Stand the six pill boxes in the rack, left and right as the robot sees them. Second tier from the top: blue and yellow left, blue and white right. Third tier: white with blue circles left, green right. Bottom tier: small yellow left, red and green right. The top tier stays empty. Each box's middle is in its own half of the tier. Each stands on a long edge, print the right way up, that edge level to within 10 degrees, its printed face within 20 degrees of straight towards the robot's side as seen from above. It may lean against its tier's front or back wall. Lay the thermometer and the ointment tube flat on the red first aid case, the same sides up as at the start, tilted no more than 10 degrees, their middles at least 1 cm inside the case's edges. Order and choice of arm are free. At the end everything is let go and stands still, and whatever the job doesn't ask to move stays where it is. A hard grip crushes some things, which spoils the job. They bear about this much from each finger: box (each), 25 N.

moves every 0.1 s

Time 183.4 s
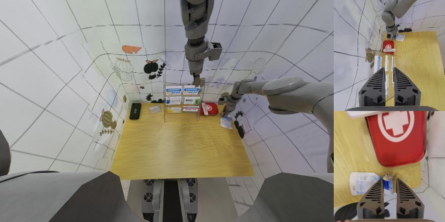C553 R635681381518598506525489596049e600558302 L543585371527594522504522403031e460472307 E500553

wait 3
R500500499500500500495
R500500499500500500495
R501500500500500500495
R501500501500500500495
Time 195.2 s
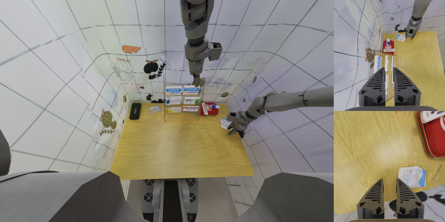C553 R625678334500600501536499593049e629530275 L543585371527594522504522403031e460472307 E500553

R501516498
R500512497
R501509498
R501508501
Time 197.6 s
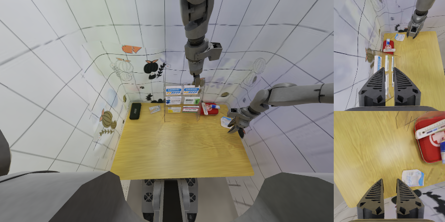C553 R619664332500600501536500593049e631525268 L543585371527594522504522403031e460472307 E500553

hold
hold
hold
hold
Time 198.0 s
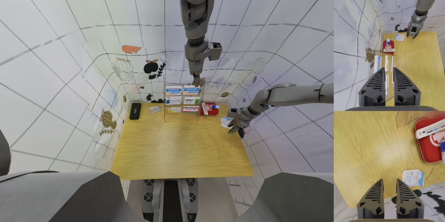C553 R619664332500600500536500593049e631525268 L543585371527594522504522403031e460472307 E500553

hold
hold
hold
hold
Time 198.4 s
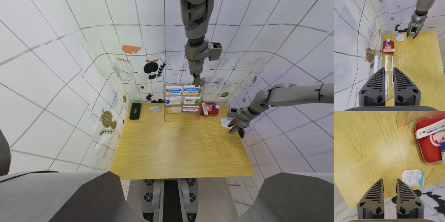C553 R619664332500600500536500593049e631525268 L543585371527594522504522403031e460472307 E500553

done
